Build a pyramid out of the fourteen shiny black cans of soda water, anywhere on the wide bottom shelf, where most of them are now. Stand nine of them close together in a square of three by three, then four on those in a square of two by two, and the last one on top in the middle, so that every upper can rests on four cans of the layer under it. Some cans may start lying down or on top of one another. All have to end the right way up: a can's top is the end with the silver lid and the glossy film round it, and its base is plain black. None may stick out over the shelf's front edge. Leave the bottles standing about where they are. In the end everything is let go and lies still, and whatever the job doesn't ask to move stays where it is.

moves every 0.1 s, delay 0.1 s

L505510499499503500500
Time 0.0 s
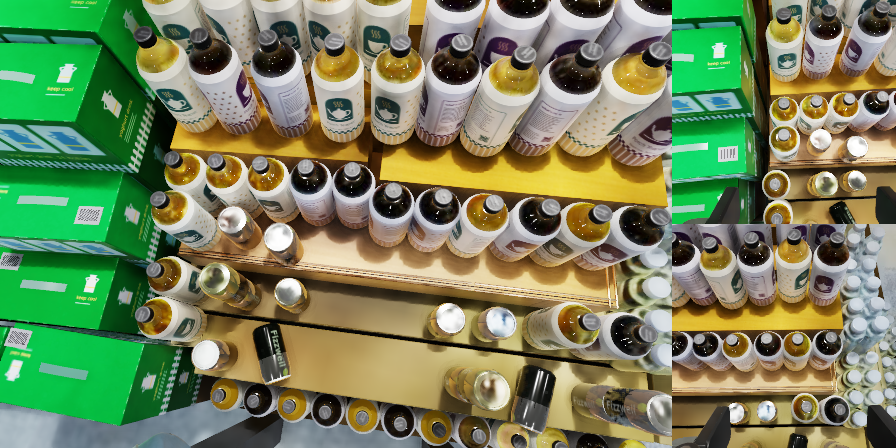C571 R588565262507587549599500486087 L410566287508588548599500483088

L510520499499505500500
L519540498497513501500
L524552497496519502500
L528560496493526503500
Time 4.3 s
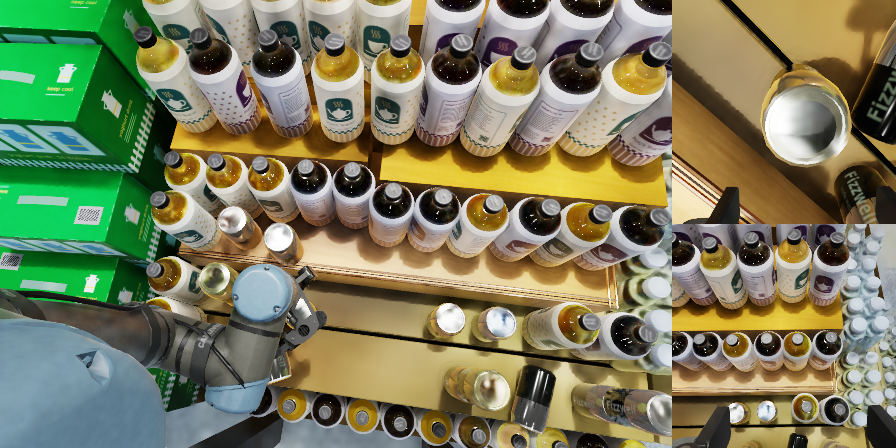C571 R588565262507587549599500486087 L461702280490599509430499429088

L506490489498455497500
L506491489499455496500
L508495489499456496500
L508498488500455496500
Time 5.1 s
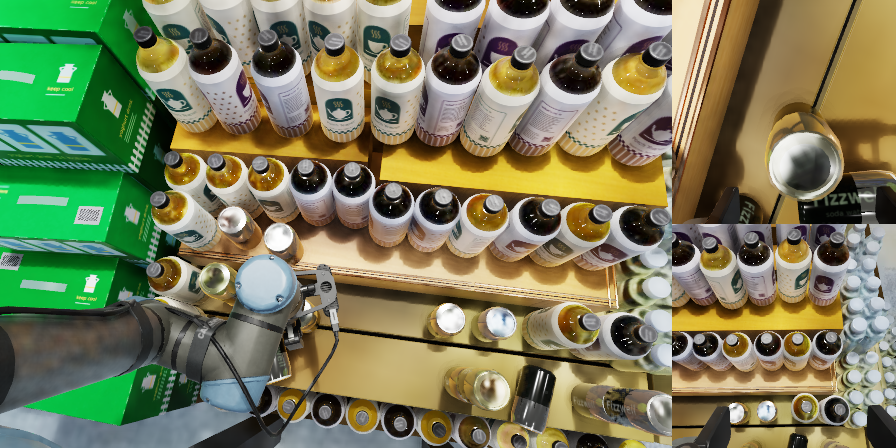C571 R588565262507587549599500486087 L466702272497600499535500406088

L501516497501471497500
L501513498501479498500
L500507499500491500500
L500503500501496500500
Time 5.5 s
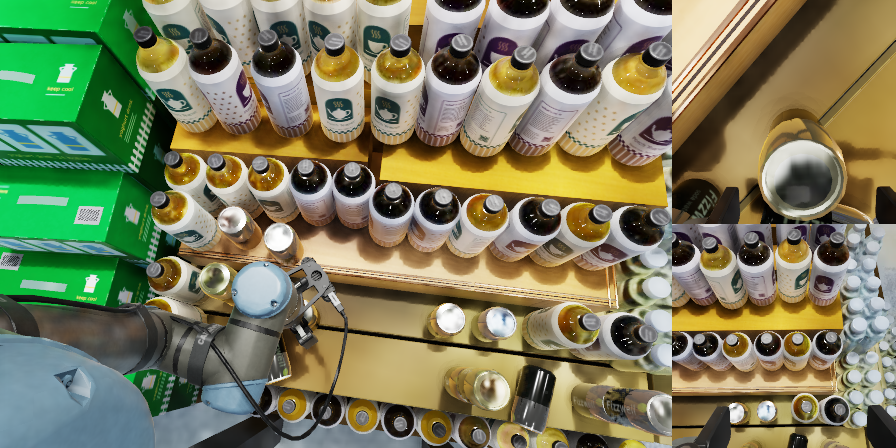C571 R588565262507587549599500486087 L466707272500600500561500421088

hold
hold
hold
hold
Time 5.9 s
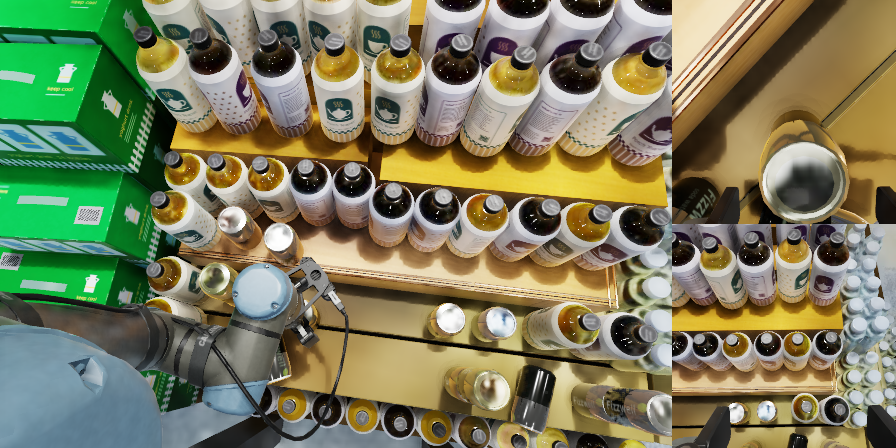C571 R588565262507587549599500486087 L466707272500600500561500421088

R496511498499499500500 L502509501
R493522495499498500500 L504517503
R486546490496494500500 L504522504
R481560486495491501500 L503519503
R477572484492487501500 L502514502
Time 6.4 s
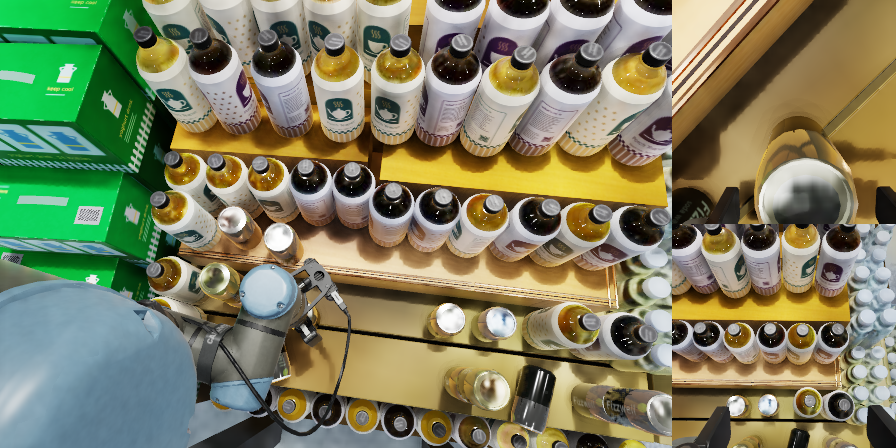C571 R584579259504589546600500492087 L467713272500600500561500421088

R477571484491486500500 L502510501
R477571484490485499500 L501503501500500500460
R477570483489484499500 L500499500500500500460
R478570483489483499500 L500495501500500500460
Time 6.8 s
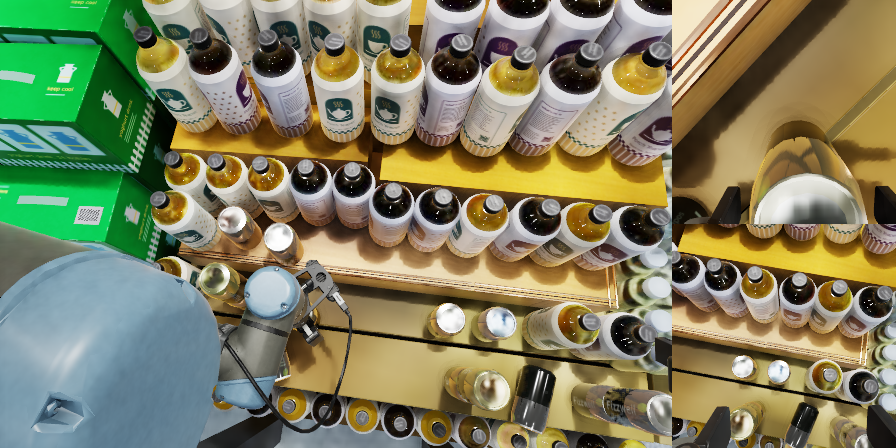C571 R575604253496594535599500510087 L467716272500600500561500421071

R478569484488482498500 L501494501500500500460
R478570484489481497500 L509487501500500500460
R478569484489481496500 L517481502500500500460
R478570484489482496500 L545477504501500500460
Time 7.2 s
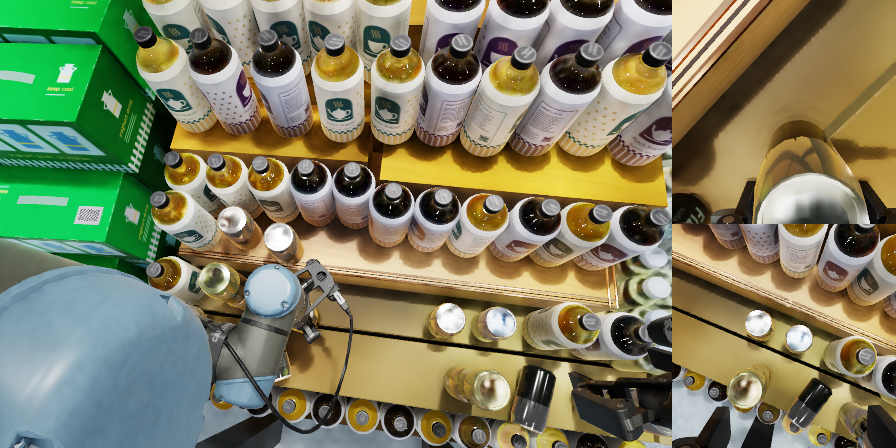C571 R567630247493598520594500533087 L470712272500600499561500421065

R478570484489483496500 L565479505
R478572483490484495500 L581483504
R478572483492485495500 L578487504
R479570484493487495500 L561492504
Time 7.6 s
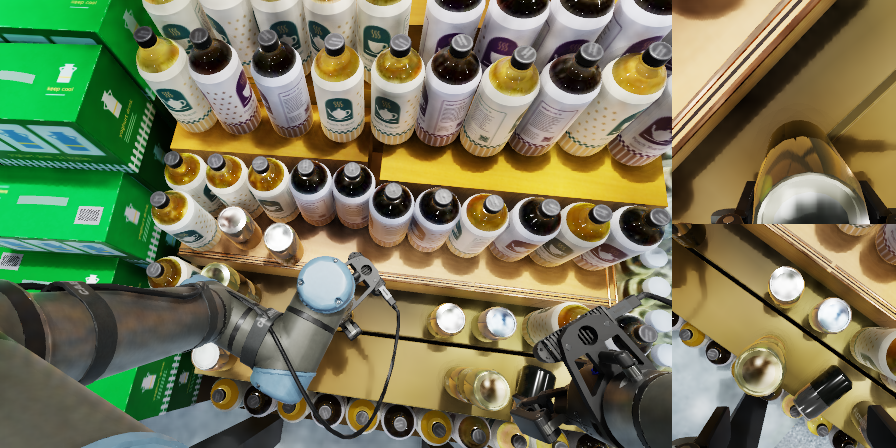C571 R559655241496600506586500552087 L494706274500600500561500421065

R480568484494489496500 L543496502
R484552488496493497500 L519498501
R489538491498496498500 L510499500
R495517497
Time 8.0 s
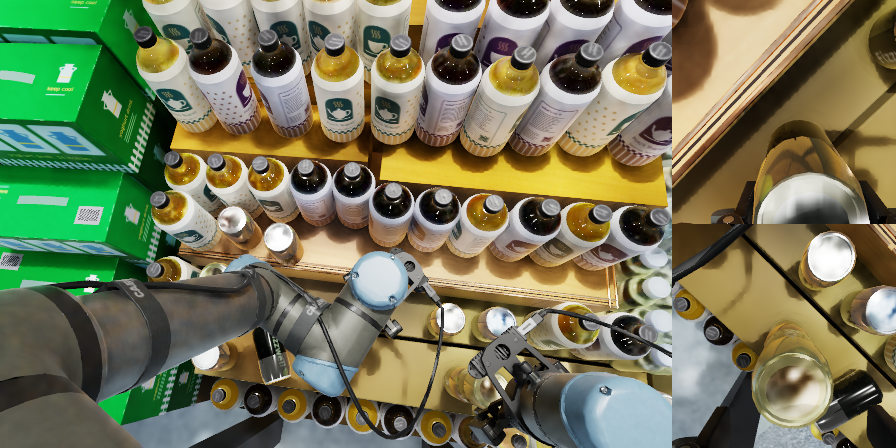C571 R553675236500600501580500560087 L505705274499600500561500421065

R498508497
hold
hold
hold
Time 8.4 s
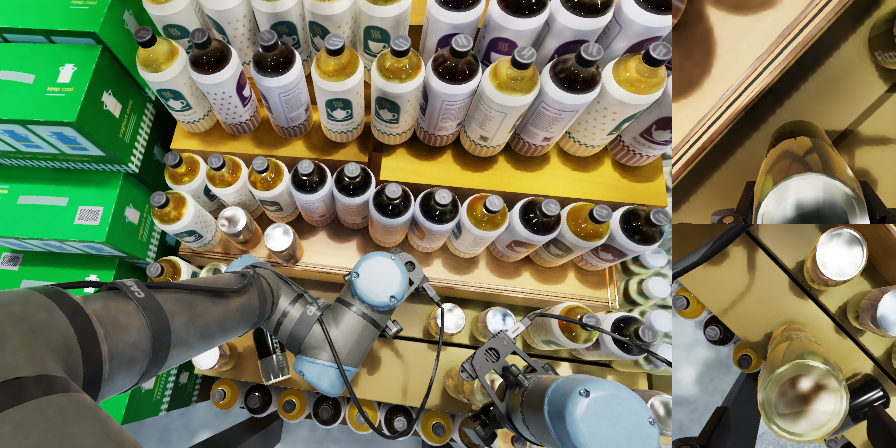C571 R553677236500600500579500561087 L505705274500600500561500421065

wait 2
R500508503 L500509501
R499516507 L501518502
R499521507 L501524502
R499519505 L501522502
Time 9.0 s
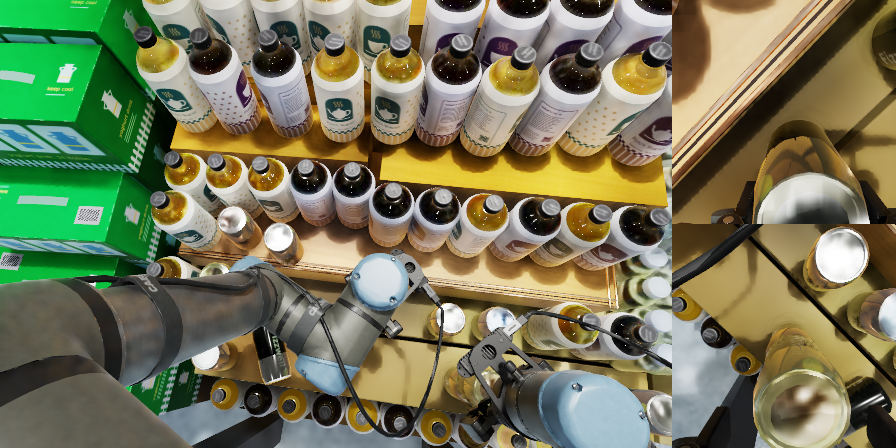C571 R552682237500600500580500561087 L506710275500600500561500421065

R499514502 L500516501
R500511500 L500512501
R500504500499500500460 L499507500
R500500500499500500460 L499505500
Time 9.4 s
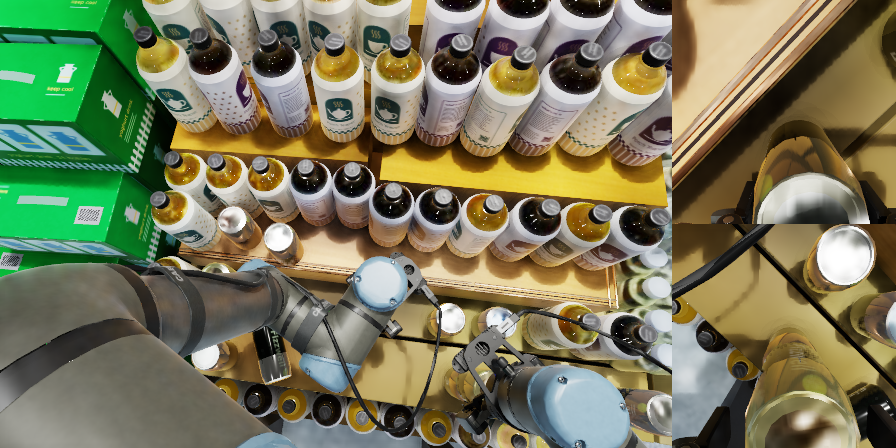C571 R552686238500600500580500561086 L506715275500600500561500421065

R500495501499499500460 L499502500
R500494501500499500460
R499491502500500501460 L499501500499500500514
R498490502501500501460 L499500500499500500505
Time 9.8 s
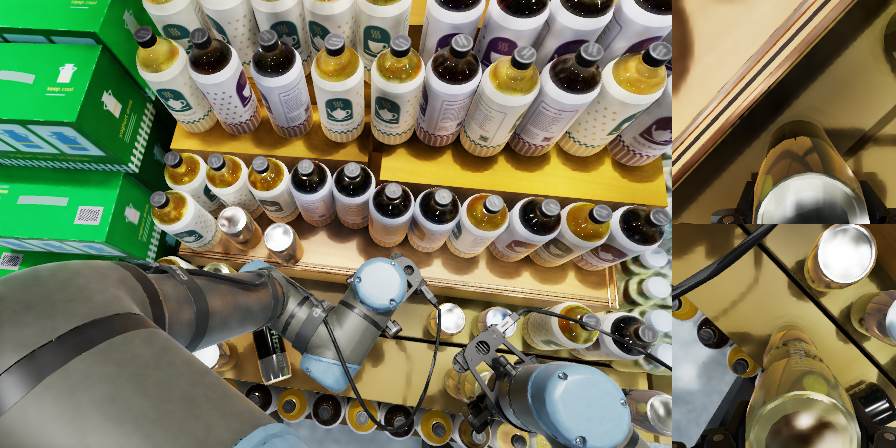C571 R553684238501600499579500561064 L506715275500600500561500421065

R496490505501500501460 L500500500499500500511
R494491507 L500500500500500500505
R493492510 L500488500500500500515
R492492510 L500476500500500500512
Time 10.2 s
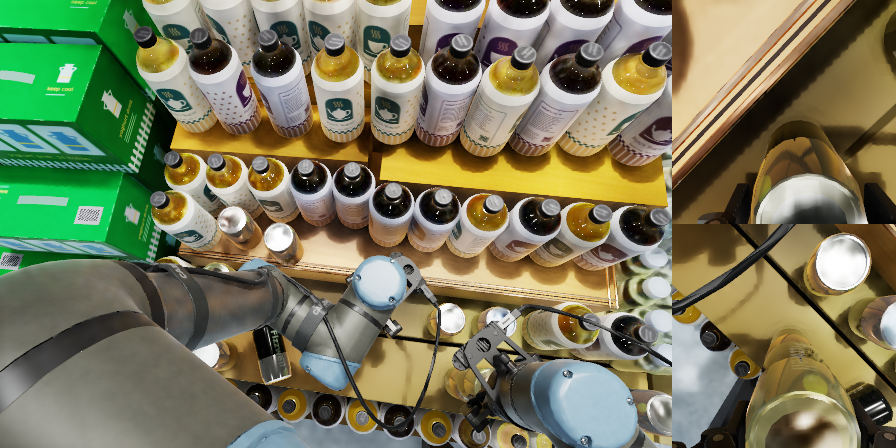C571 R551681239500600500579500561064 L506715275500600500561500421076

R492494511 L491469497500505499511
R492494511 L484471495500510499500
R490494514 L469483489498522499500
R488493516 L462491487497531499500
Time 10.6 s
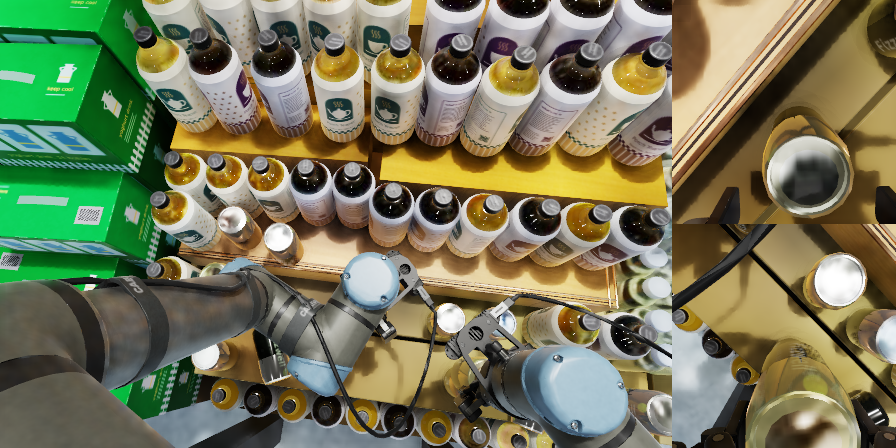C571 R548678243500600500579500561064 L501705273501600499551499414087

R476493531 L458499485496539499500
R466492544 L461500487497540499500
R456500557 L464501488497541499500
R455508559 L464502488496542500500
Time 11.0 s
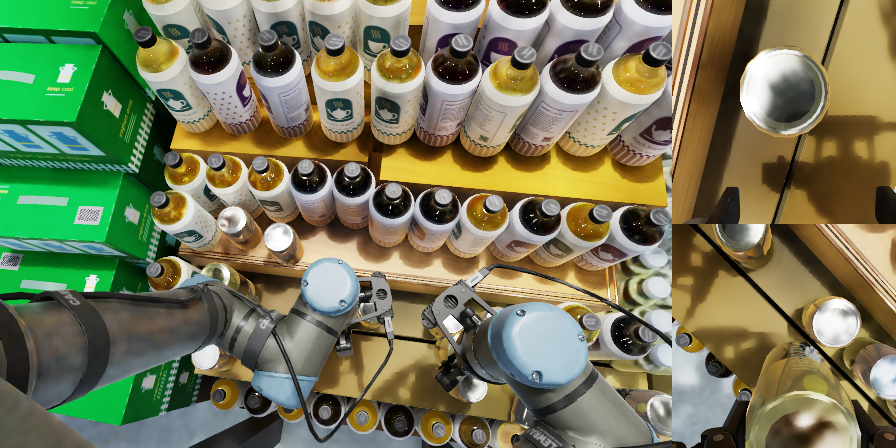C571 R538676257500600500579500561064 L486705268500600494504494400087

R462529549 L466502488496542501500
R470542539 L466503488496542501500
R486559519 L465503488497542501500
R493563510 L465503489497542502500
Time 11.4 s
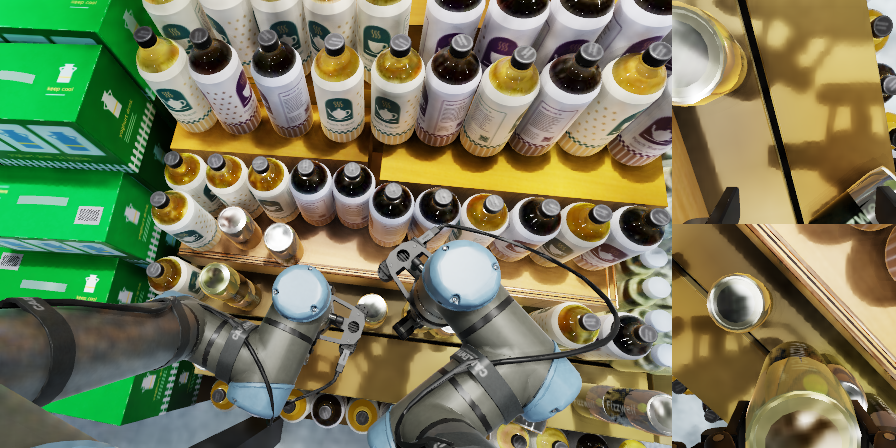C571 R526689272500600500579500561064 L474706264495599490452489413087

R500553500 L463503488497542503500
R500537500 L462504488497541503500
R500516501 L459505486498538503500
R499507501 L459506486498535503500
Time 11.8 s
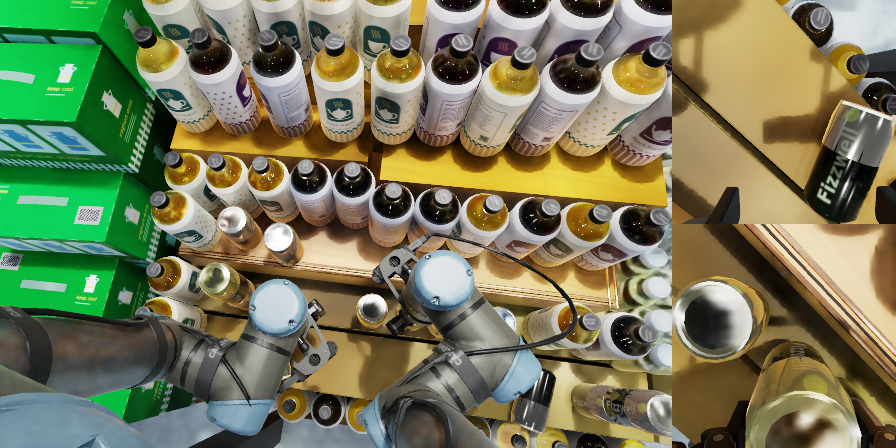C571 R526705272500600500579500561064 L461707260487599492416485448087

L465505488499525502500
L473504491499517501500
L486502494500507500500
L494501497
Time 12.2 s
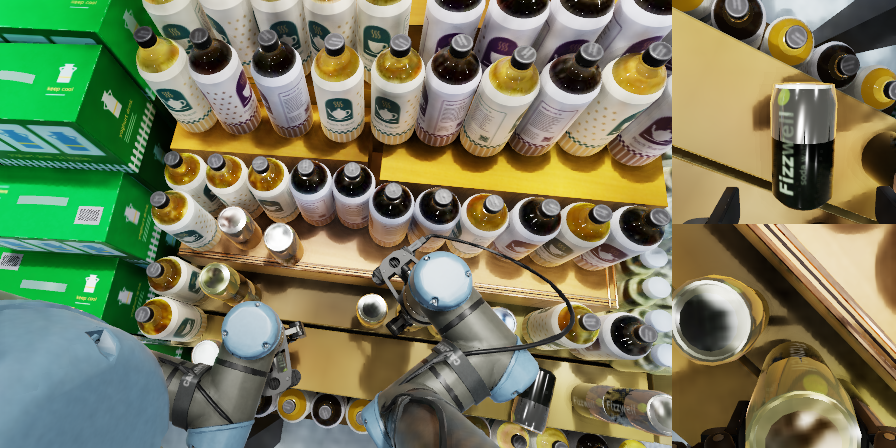C571 R526705272500600500579500561064 L450709256484599495406483471087

hold
hold
hold
R495509500 L499509500
R490517500500501500490 L498518502
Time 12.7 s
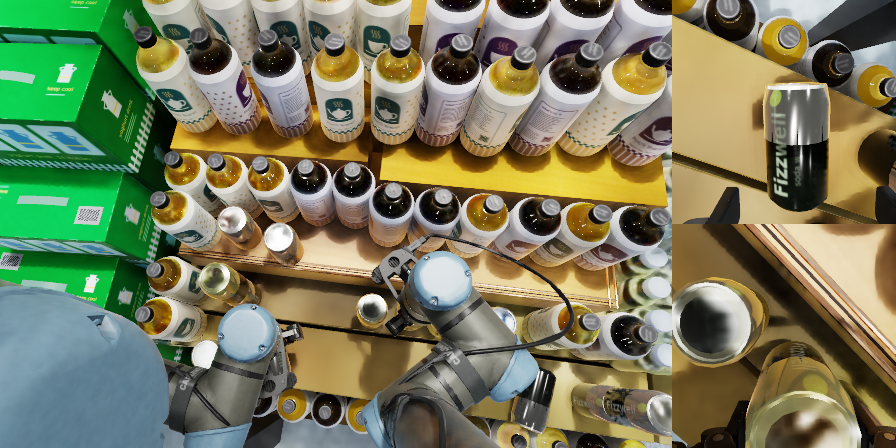C571 R526705272500600500579500561064 L450709256484599495406483471087

R489523500 L495537502
R491521501 L493548501500499501500
R496516500 L492550498
R497512500 L493542498
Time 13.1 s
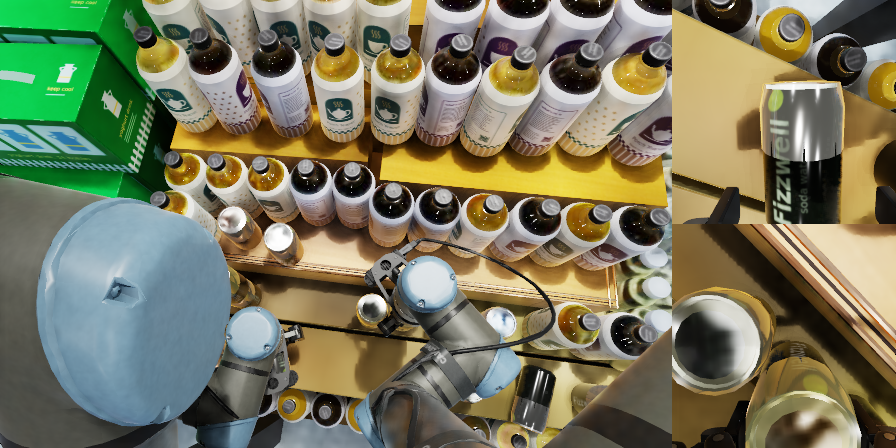C571 R522713273500600500580500561064 L448725257483598495406482471087

R500507499 L494529499
R500505500 L496521499
R500502500 L498512500
L498509500
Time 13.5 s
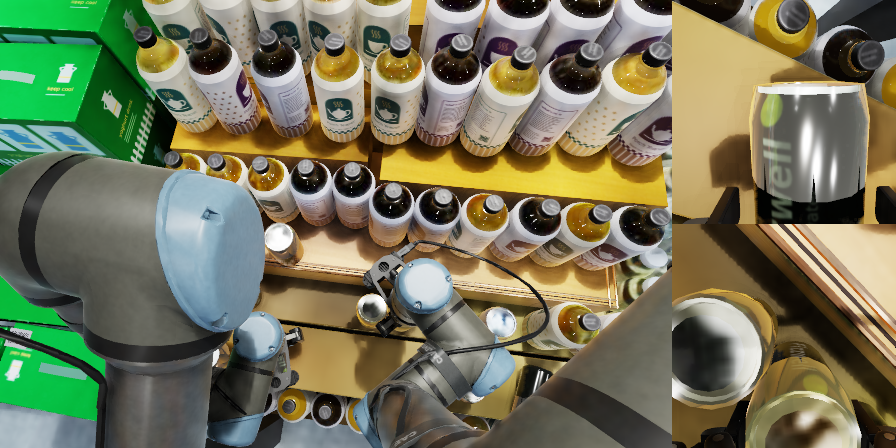C571 R522715273500600500580500561064 L447733256483598495406482470087

R500501500500500500514 L499503501500500500460
R500500500500500500506 L499499501500500500460
R500500500500500500512 L500495500500500500460
R500499500499500499507 L500494500500500500460
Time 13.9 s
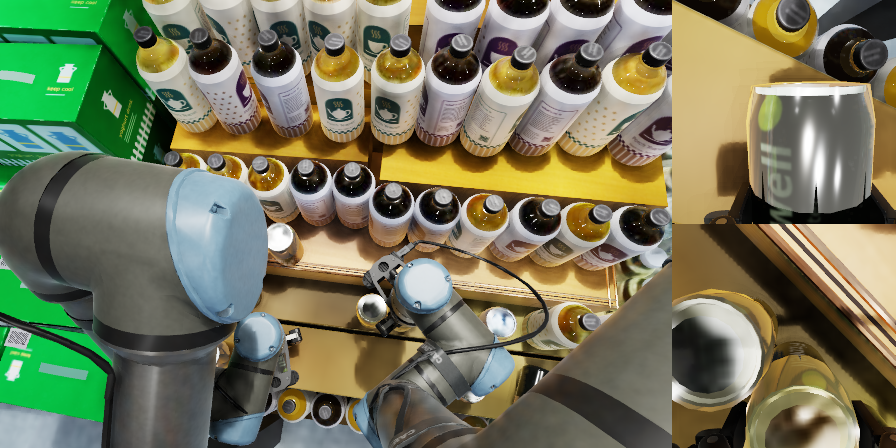C571 R522715273500600500580500561070 L447734256483598495406482470063

R500487500499500499518 L504486501499498499460
R500475500500500500512 L509480502498496498460
R500455497505494504512 L523468503495489496460
R501445494509488508500 L534462503491483494490
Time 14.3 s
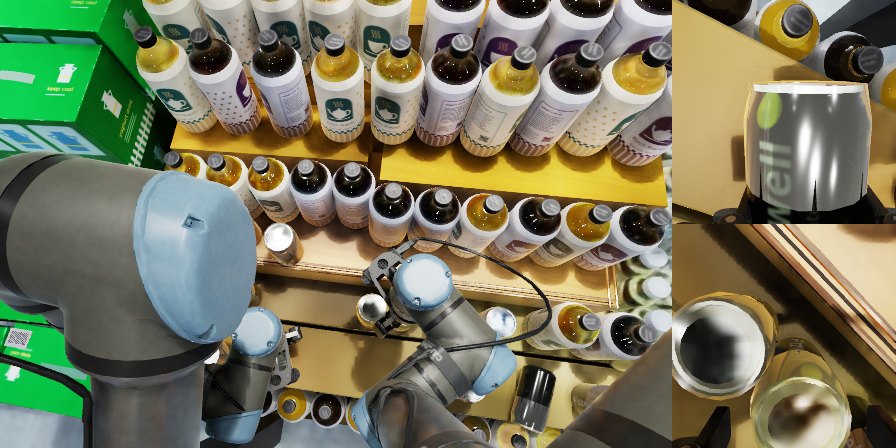C571 R522708273499600501579500561088 L449728256485598491407483466063

R500440491514480514500 L543457506489476491490
R499445490516477517500 L544459506488474488490
R499450488517474521500 L543462506488472486490
R499452488516473522500 L542464506489471485490
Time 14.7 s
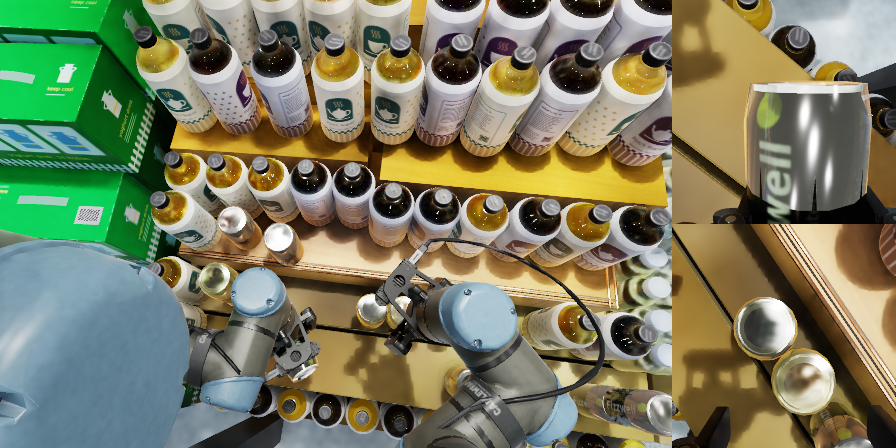C571 R521687269477596516559501581088 L465713257504596474420487441063

R500453488513473524500 L541465506490470484490
R499452488511473524500 L541466506491471483490
R499451487508475523500 L541465507492471482490
R499450486507477522500 L541465506493472482490
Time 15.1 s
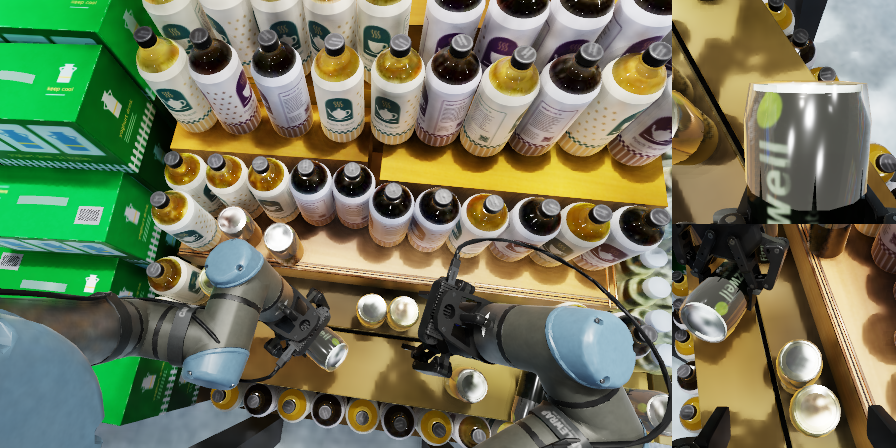C571 R521670265444581516528501596088 L480701259534589469445493417063

R500459488504485515500 L543464506495472482490
R501468492503490510500 L544463507497474482490
R500485496501496504500 L545464507499477484490
R501494499 L544464507500480486490
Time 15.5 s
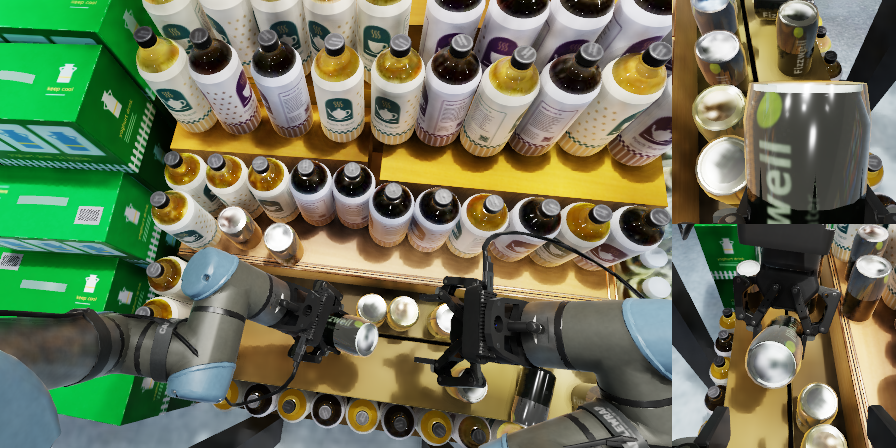C571 R521658261430571509513500599088 L495688262561577481474497403063

L535472505500487491490
L525479502500492494490
L512490501500497498490
L506494501
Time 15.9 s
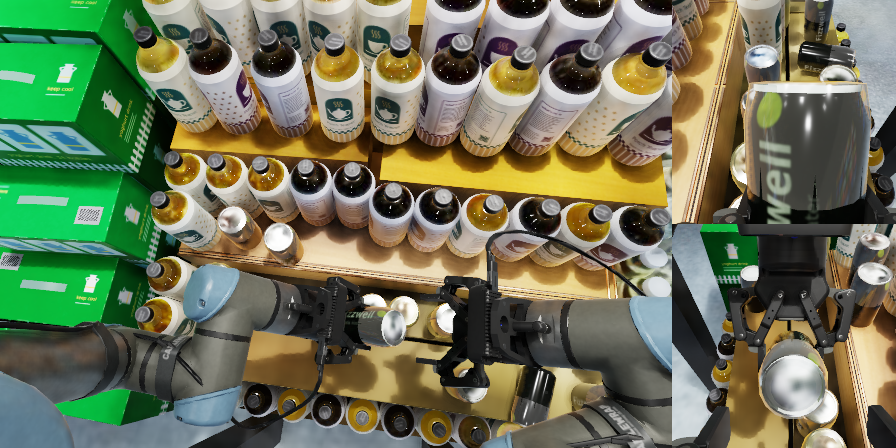C571 R521658261430571509513500599088 L506680263570571490487499401063

hold
hold
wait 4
R493507501
R486515502
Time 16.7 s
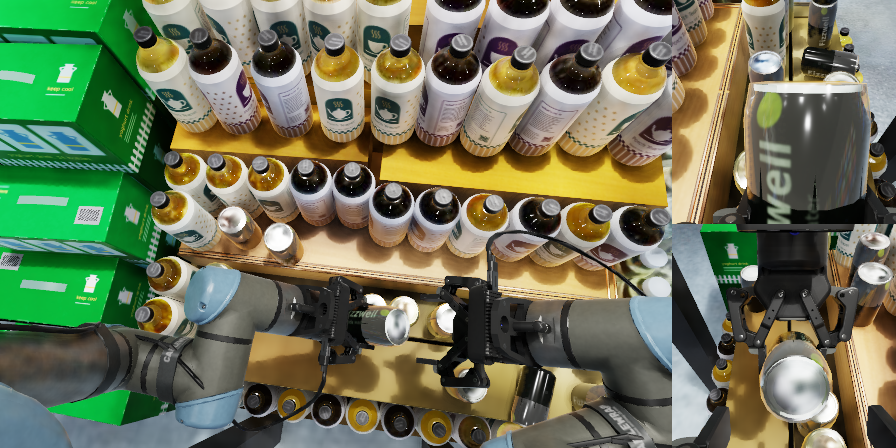C571 R521658261430571509513500599088 L506680263570571490487499401063

R476525503
R472530504
R475526503
R482519502
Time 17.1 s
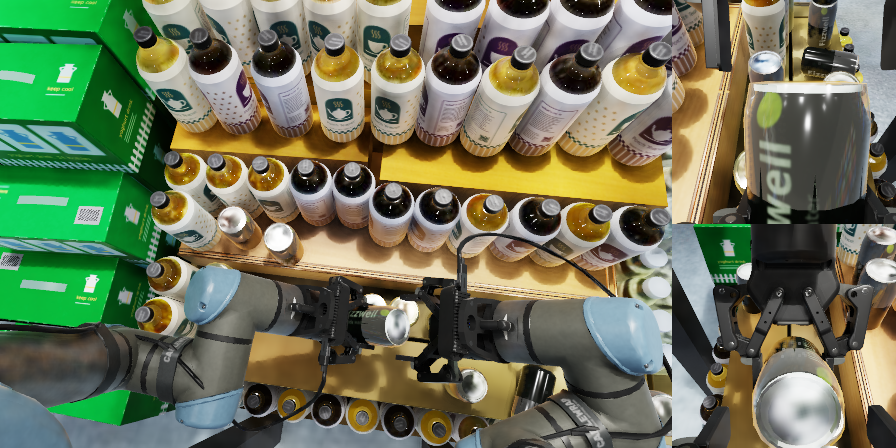C571 R511668263430571509513500599088 L506680263570571490487499401063

R490510501
R492508501
R497504501500500500460
R498502500500500500460
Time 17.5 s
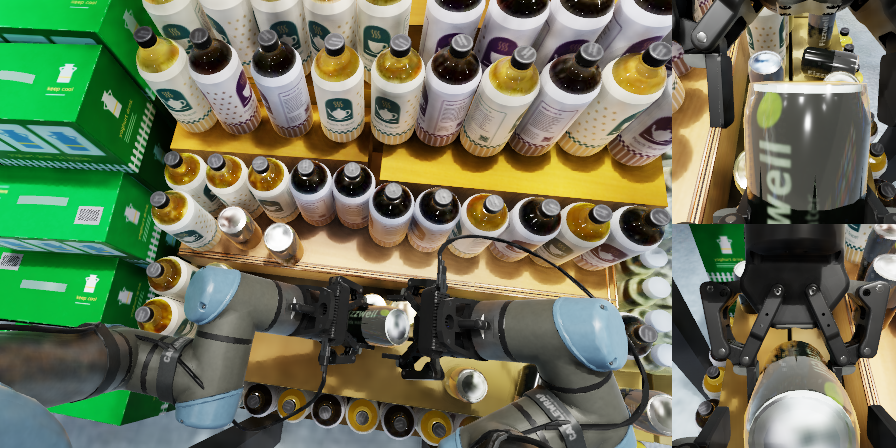C571 R508671263430571509513500599087 L506680263570571490487499401063

R500500500500500500460
R500500500500500500460
R500500500500500499460 L501500499500500499524
R500500500500500499460 L500500499500500499524
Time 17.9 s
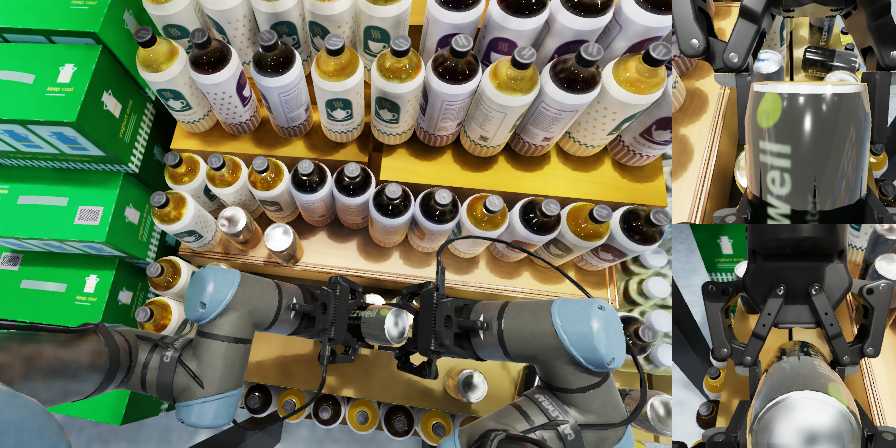C571 R508671263430571509513500599063 L506680263570571490487499401063

R500500500500500499460 L493492500500500499524
L484485502500500500518
R499494497500502498490 L470473506500499502506
R498488494500504497490 L460467507500497503500
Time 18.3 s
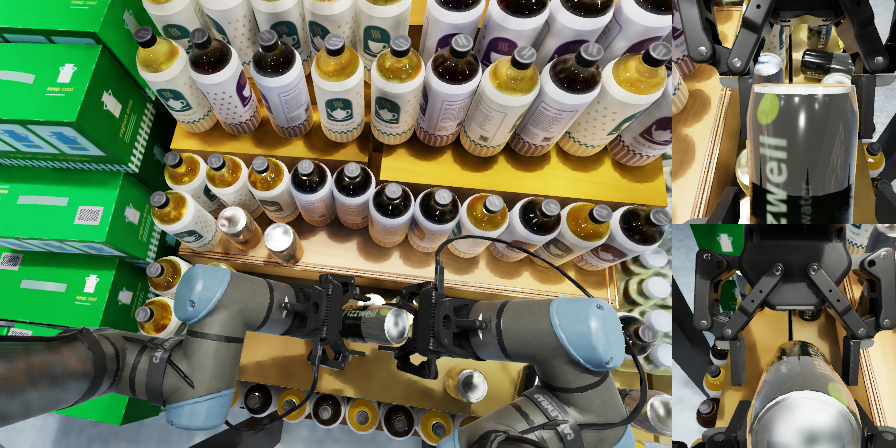C571 R509671263431572509513500599063 L501675264570571490487499401087

R494500484498510491490 L448474513501491509500
R492518477497515486490 L443487516501487513500
R490534474494521480490 L441499519500482519500
R492537477493523478490 L441501518499480520500
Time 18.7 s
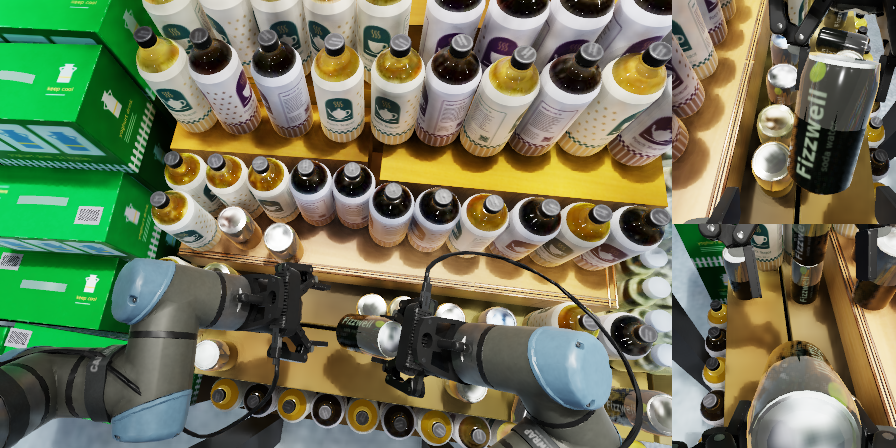C571 R506675256445582517530500595063 L482668269560580500501499400087

R493539480490525477490 L443503518498478521500
R494540481488525477490 L444504518497478521500
R493541485486526479490 L446505518495478522500
R493542488485526480490 L446505518493478522500
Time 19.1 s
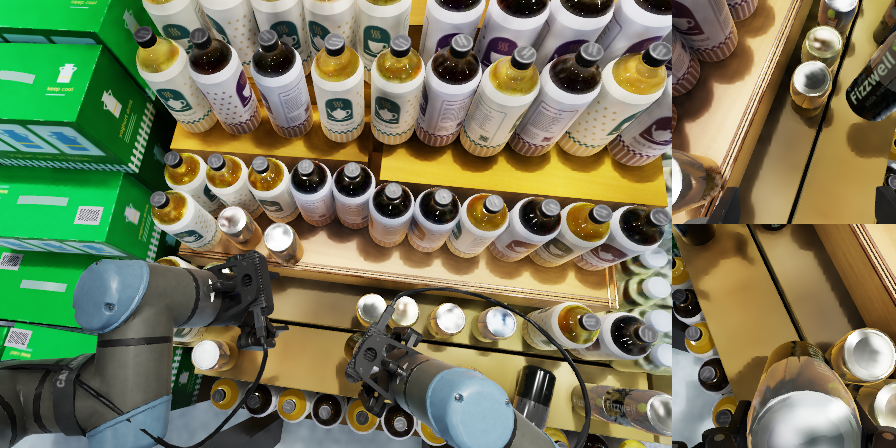C571 R504689249477596516558501581063 L462670275535593510528500404087

R494542497486523483490 L445506518492479520500
R496542504486520485490 L444508518491479519500
R499529514490514491490 L444511517491482516500
R501517517493510494490 L446513517491484514500
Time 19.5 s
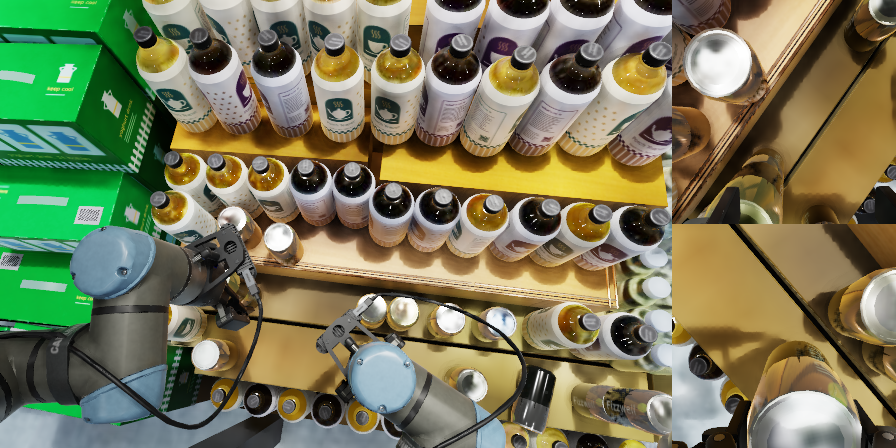C571 R502704249498600502577500563063 L442672282509599505552500415087

R502504513497504498490 L460515512494490508500
R500502505 L473516509496493505500
L489511503499497502500
L494505502
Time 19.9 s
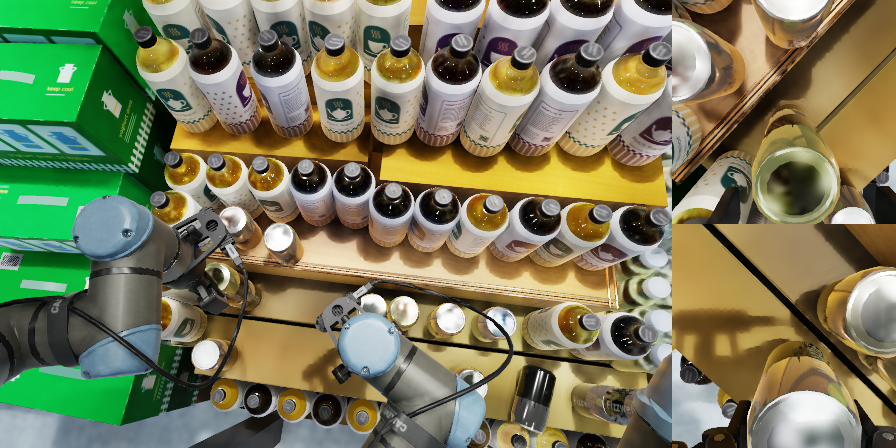C571 R503705252500600499580500560063 L431677285501600500561499421087

hold
hold
hold
R501508507 L501508502
R502515514 L502516504
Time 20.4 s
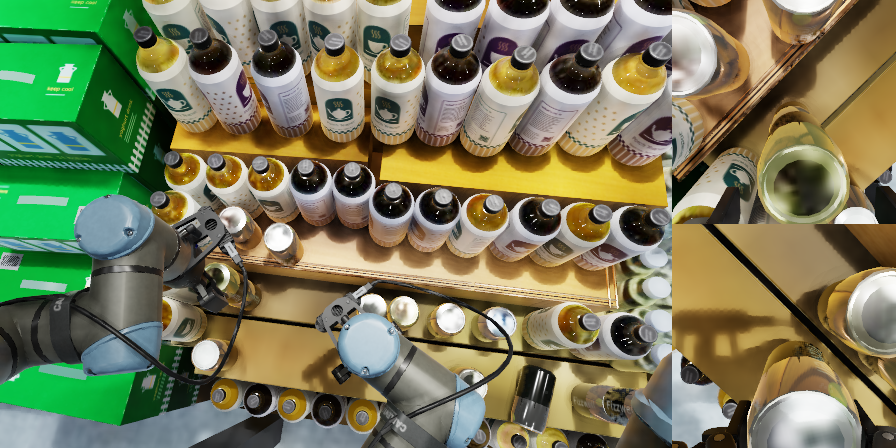C571 R502705253500600499580500560063 L431678285500600500561500421087

R502520517 L503521504
R502520513 L502519504
R501516507 L501514502
R501512504 L500510501
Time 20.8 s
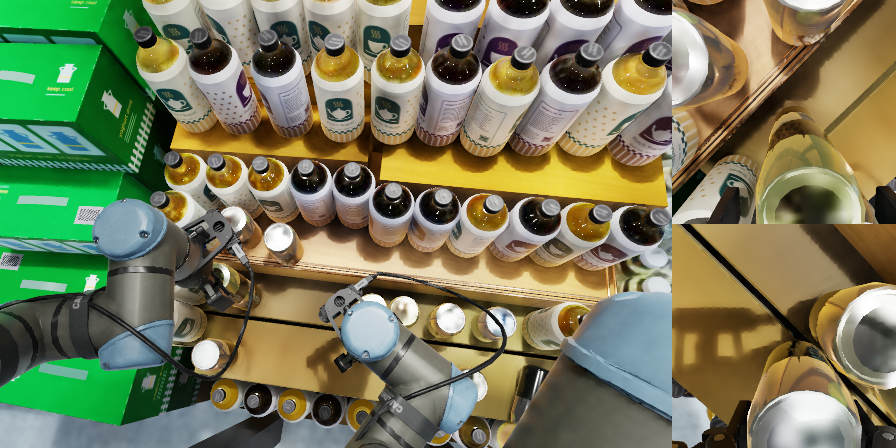C571 R503712258500600499580500560063 L432685286500600500561500421087

R500506502 L500503500500500500460
R500505501 L500500499500500500460
R500502501 L500496500500500500460
L500495500500500500460
